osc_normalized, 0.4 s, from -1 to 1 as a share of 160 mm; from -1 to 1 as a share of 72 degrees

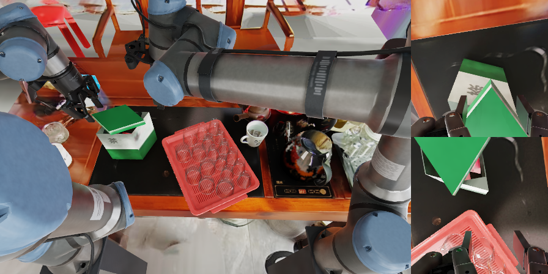R 387 144 228, 3 19 -98, 99 -14 0, 47. L 361 363 193, -5 -20 -98, 99 -14 -2, 56. Camera -113 -4 753, 57 2 -82, 3 -100 -1

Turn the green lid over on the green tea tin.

[0.084, -0.155, 0.029, 0.000, 0.000, 0.000, -0.10, 0.005, 0.089, 0.035, -0.152, 0.213, 0.184, -0.29]
